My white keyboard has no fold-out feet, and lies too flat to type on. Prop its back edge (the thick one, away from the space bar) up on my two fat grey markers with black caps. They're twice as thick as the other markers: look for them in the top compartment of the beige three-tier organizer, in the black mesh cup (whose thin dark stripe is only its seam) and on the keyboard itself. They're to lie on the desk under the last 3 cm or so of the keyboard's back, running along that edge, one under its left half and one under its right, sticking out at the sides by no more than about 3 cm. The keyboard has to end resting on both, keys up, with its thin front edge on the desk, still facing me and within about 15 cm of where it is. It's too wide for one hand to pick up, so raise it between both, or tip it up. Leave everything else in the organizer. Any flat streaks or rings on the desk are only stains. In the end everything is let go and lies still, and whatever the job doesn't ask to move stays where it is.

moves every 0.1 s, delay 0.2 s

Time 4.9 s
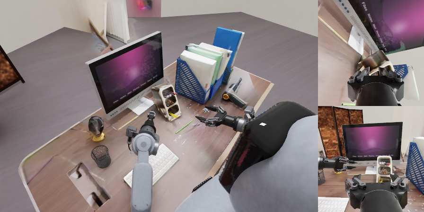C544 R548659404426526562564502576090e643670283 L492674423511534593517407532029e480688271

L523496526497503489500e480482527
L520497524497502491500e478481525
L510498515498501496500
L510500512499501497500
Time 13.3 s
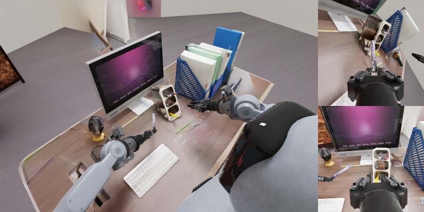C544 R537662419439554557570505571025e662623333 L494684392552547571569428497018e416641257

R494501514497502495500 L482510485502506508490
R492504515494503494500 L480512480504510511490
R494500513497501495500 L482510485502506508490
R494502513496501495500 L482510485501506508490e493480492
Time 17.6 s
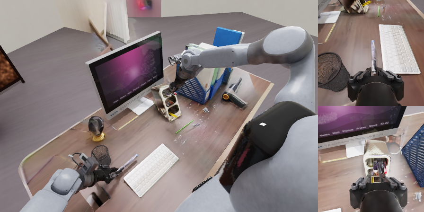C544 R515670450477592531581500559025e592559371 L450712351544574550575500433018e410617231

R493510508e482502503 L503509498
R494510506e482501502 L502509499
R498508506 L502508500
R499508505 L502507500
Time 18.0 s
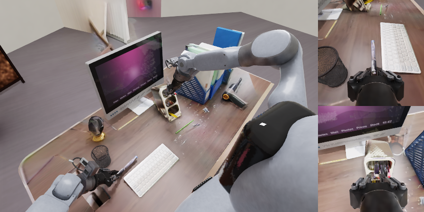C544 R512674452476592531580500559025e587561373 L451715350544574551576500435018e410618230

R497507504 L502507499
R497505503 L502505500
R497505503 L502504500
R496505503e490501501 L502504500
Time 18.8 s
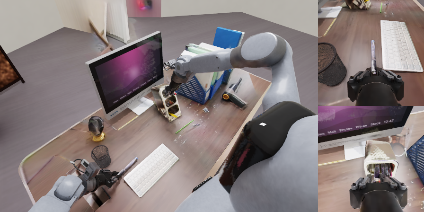C544 R510678454477592532581500559025e581563374 L451717350544574551576500435018e410619231

L502502500
L502502500
L502502499
hold
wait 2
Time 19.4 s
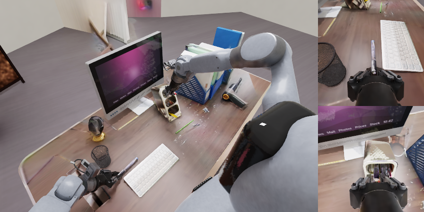C544 R510678455477592532581500559025e581563375 L451718350544574551576500435018e410619231

hold
R500500500499499500474 L500500500500500500514
R500500500499499500474 L500500500500500500510
R501500501500500500485 L500500500500500500508
R500500500501500500486
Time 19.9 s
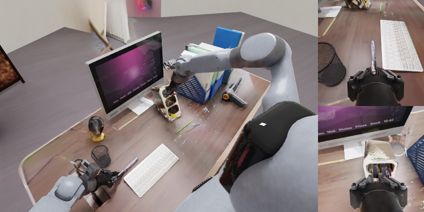C544 R510678454477592531580501560015e581563375 L451718350544574551576500435022e410619231

R500500500501500500486
hold
hold
hold
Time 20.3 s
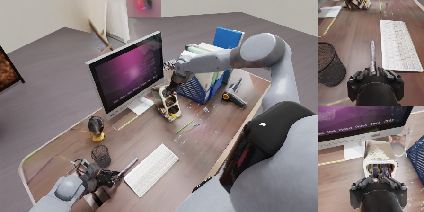C544 R510678455476592531580500560014e582562374 L451718350544574551576500435027e410619231

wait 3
R509490489 L501487498499499501500
R517481478 L501474496499498501500
R519480473 L503477495499494501500
R519485471 L505490490497491502500
R520487470 L509497485496491502500
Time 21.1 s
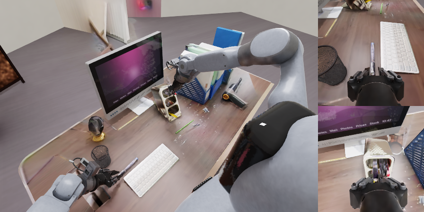C544 R514673450476592532580500559014e587558371 L451713349541576551578499438027e410617228

R512492480 L508497490498495501500
R511492480 L507498490498495501500
R517489476 L504499488496491502500
R519486472e521482477 L508499485496491502500
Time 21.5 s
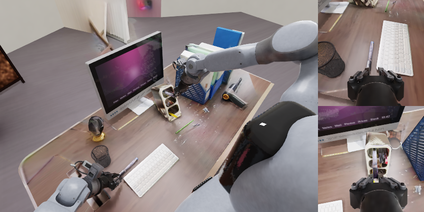C544 R522668439477592532580500560014e597551364 L452712344532579552586500448027e411616223

R512492481e508486484 L507499491498495501500
R504502481499492502490 L508500486496492501500
R499509476500485504490 L506500481494487503500
R494516477499483505490e513506501 L510498486497493502500
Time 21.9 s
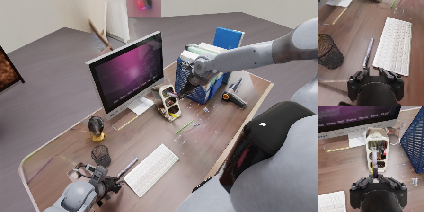C544 R526664431475592531579500562014e603547359 L454712339524582551591499458027e412615220

R488520481499482505490e500505505 L507498496
R489522487500482504490 Le499493503
R489523486499482504490 Le498491504
R488521487499483504490
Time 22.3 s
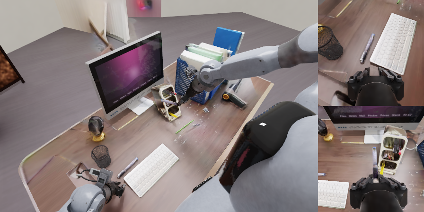C544 R523670424461589524560505580014e608550360 L455712335518585550594500467027e412615218

R486519488500483505490
R486519488500482505490
R488520488500482504490
R487520489500483504490
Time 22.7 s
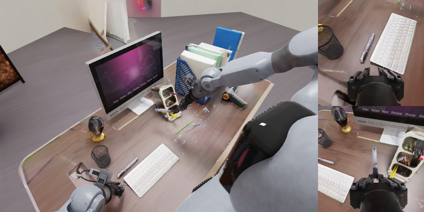C544 R517678418451586511535508593014e608556365 L455712335517585550594500467027e412613219

R487520489500483505490 Le498492504
R487520489500482505490 Le498491504
R487520489500482504490
R487520490501482504490
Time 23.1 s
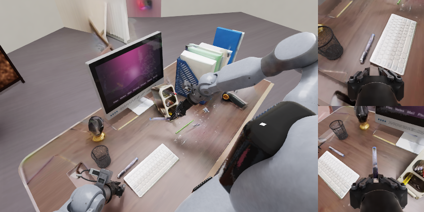C544 R511687411443582495505509599014e604564372 L455712335518585550594500467027e412612220

R487520490501482504490
R487521489500482504490
R486521489500482505490e483527515 Le499493504
R487521490500482504490e483528514 Le499491504
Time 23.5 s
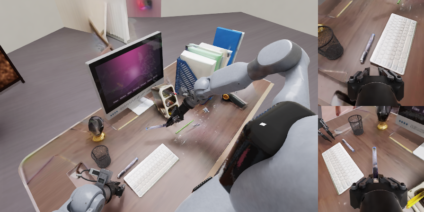C544 R506694407441578482480507598014e598571378 L455712335517585550594500467027e411611220

R487520490500483504490
R486518492501484504490
R490516493501486503490
R491513495500489503490
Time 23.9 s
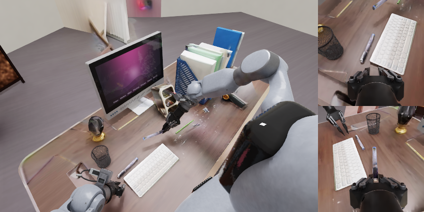C544 R501703401443574465452505588014e589582383 L455712335518585550594500467027e411609221

R495507498500494502490
R496507498501495501490 Le499491505
R495506497500494501490 Le499490505
R495507495500494501490
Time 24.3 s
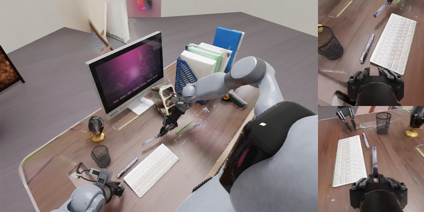C544 R498706399445573459442502581014e584588385 L456712336518585550594500467027e411608222

R496506497500495501490
R496506497500495501490
R495506497500495501490
R497506497500496501490 Le499492504
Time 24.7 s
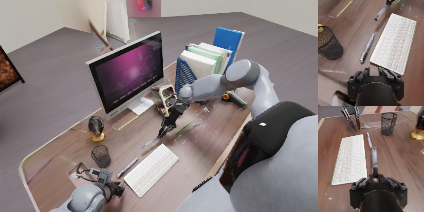C544 R497708398447572455436501577014e581591386 L455712335518585550594500467027e411606223

R498503499e501507501 Le499492504
Re504505501
hold
hold
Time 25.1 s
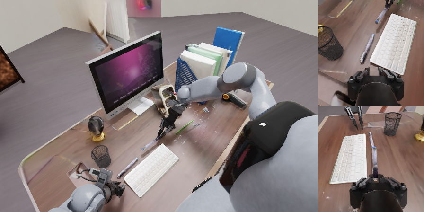C544 R496710397448571452433500574014e579594386 L455712335518585550594500467027e410605224

hold
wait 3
R499507500
R499511500500499500490
R498512500
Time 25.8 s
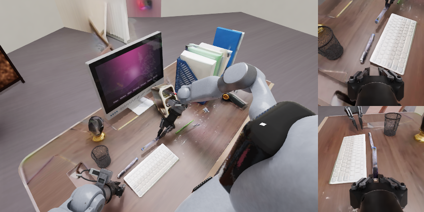C544 R496711397448571452433500574014e579595386 L455712335518585550594500467027e410605224

R497509500
R498506500500499500490
R498505500e502509501
R498506500e504510501
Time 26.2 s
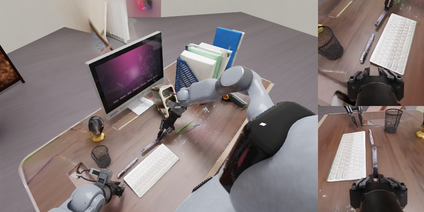C544 R496714397449571452432501573014e578598387 L455712335518585550594500467027e410605224

R499506500
R499506500
R499503500
hold
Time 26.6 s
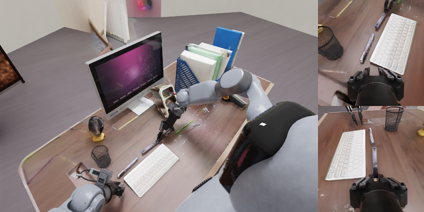C544 R495717397449571452432501573015e579601387 L455712335518585550594500467027e410605224

hold
hold
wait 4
R500500500500499500514
R500500500500500500513
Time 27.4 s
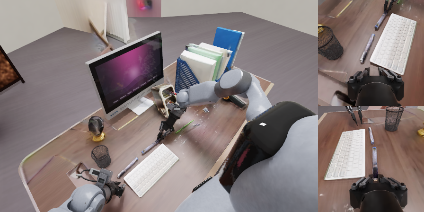C544 R495717397449571452432501573015e578602387 L455712335518585550594500467027e410605224

R500500500500500500511
hold
hold
hold
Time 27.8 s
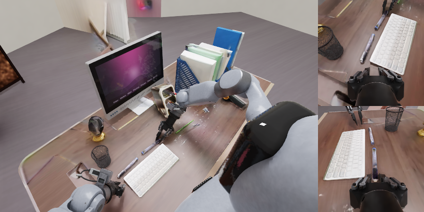C544 R495717397449571452431500573026e578601387 L455712335518585550594500467027e410605224

hold
R504487499501502499500
R506474498501504498500
R514479496503509496500
R522494491504514493500
R518500488501508495500
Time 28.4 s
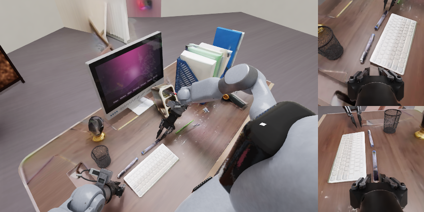C544 R496711398448573456435500576026e582595386 L455712335518585550594500467027e410605224

R514500488501506496500
R515501494503510495500
R517500492502510495500
R510500493501505497500
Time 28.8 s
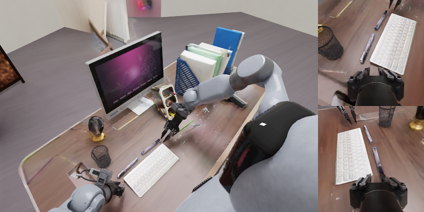C544 R503711395448579467448501585026e590586384 L455712335518585550594500467027e410605224

R508499494501504498500e512496497
R509500497501505497500e513496497
R508500496501505498500
R506499497502504498500
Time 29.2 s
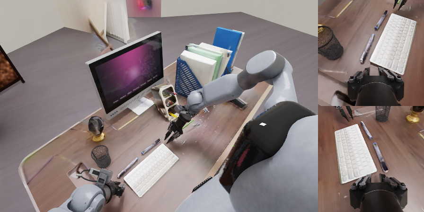C544 R508711393450582474456501590026e596581382 L455712335518585550594500467027e410605224

R508500496501505497500
R507500496501505498500
R507501496501504498500
R505501497
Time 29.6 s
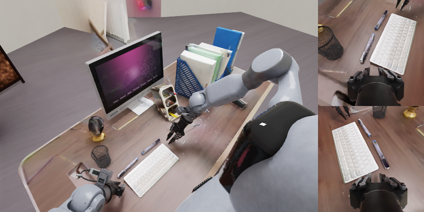C544 R510711392451584479462500592026e599579381 L455712335518585550594500467027e410605224

hold
hold
hold
hold
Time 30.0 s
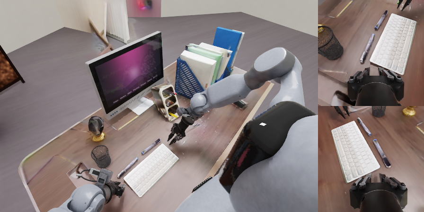C544 R511711391451585481464500593026e600578380 L455712335518585550594500467027e410605224

hold
hold
R499508499500500500473 L501508501500500500473
R497516498500500500473 L503516501500500500473
R496517496499499500484 L503518501499500500485
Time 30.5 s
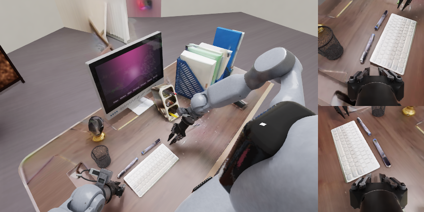C544 R511712392451585481465500594016e600579381 L456712336518584551594500467016e410605225

R495513496 L503515502
R494507497 L503508503
R494502496 L503503503
R494499496 L503501504e499494510
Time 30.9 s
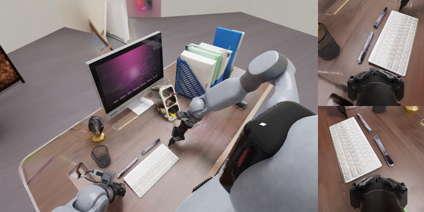C544 R510718390452585480464501593000e597582382 L457718337518585550594500466000e409606230

R495500495 L502501504e499492511
R495500495 L501501503
R495500496 L501500503
R495500495 L502500504
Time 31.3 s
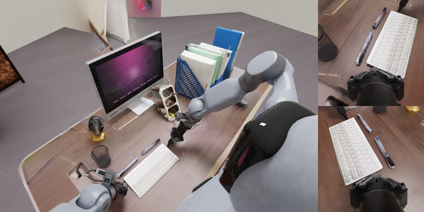C544 R509717389451585481464501593000e596582382 L459718338518585550594500466000e409605233

R495500494 L503500504
R495496494 L503496504
R496492494 L503492503e500491504
R495487494 L503487503e500488501
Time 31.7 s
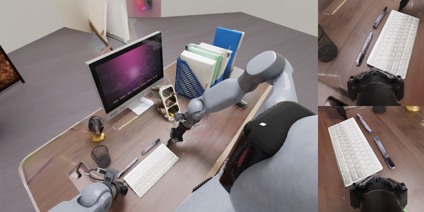C544 R508718389452586481465500594000e596582382 L459718339517585549594500467000e409604234

R496485495 L504483504
R497485494e509495497 L504483503
R497485494e509495497 L504484503
R495490494 L503489503
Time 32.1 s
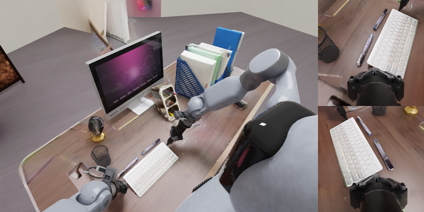C544 R509713389452586482465500594000e597580381 L459714339517586549594500467000e409601234

R494494495 L503494503
R496497494 L504496503
R496497494 L504496503
R495497494 L504496503
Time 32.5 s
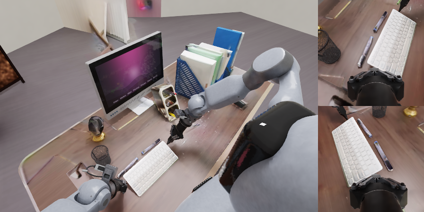C544 R508711389452586482465500594000e599579381 L459712339517586549594501467000e409601233

R495497494 L504496503
R496497494 L504496503
R495497494 L503497502
R495497494 L503497502
R495497494 L503497502
R495497494 L503497502
R495497494 L503497502
R495497494 L503497502
R495497494 L503497502
R495497494 L503497502
R495497494 L503497502
R495497494 L503497502
R489497500 L497497508
R483497506 L491497514
R477497511 L483498520
R475497513 L481498522
R481497506 L487498516
R486497502 L492497512e500491510
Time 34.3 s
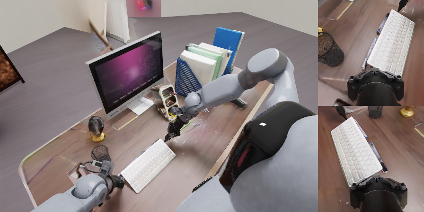C544 R503712395453586482465501594000e594580382 L454712344518586549594500467000e409599236

R487497501 L494498510e501490511
R488499499 L495501507
R491502495 L498505503
R493504493 L501507501
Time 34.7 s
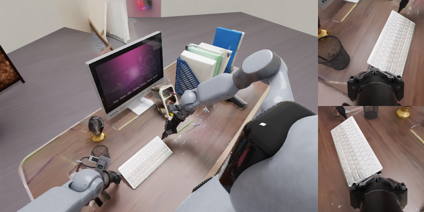C544 R500712398452586482465500594000e591582383 L451712348517585550594500467000e409598240

R494505492 L501507501
R497502496 L497504499e501495503
R500501498 L495503495e501494499
R500500498 L495502494
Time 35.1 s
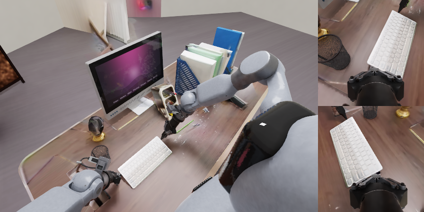C544 R500713398452586482465500594000e590583383 L450714348517585550594500467000e409598240

R502500501 L494501494
R504499503e507503500 L493501493
R505499505e508503500 L492501492
R504498505 L491502492
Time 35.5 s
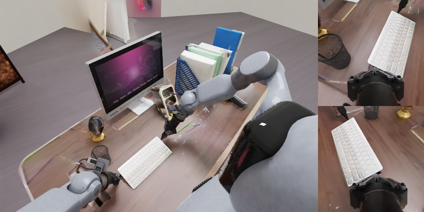C544 R500713398451585480464501593000e591583383 L450713347518584550594500466000e409596240

R503499504 L493502493
R501499503 L495503495
L496503496e501495501
L497503496e501495502
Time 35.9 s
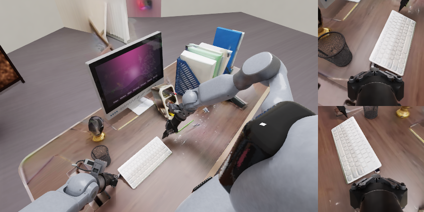C544 R502713399451585480464501593000e593584383 L448712345518584550594500466000e409596237

L497503497
L498503498
L497503498
L497503498
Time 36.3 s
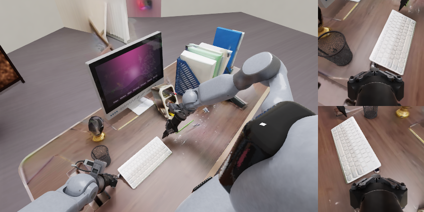C544 R502713400451585480464501593000e593584383 L448713345518585550594500466000e409595237

L497503498
L497503498
L497503498
L497503497
L497502498
L497501499
L497501499
L498501499
L498501499
L498501499
L498501499
L498501499
L498501499
L498501499
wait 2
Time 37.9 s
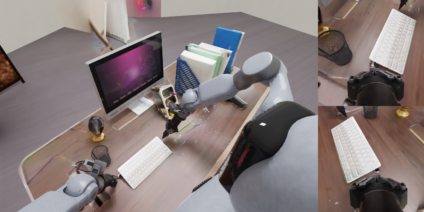C544 R502713400451585480464501593000e593584383 L448713344518585550594500466000e409595237

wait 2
R507487500500500500540 L500487493500500500540
R514473500500500500540 L500473486500500500540
R518467501501501500540 L503465485501501499540
R518468499500501500540 L504465485501501499540
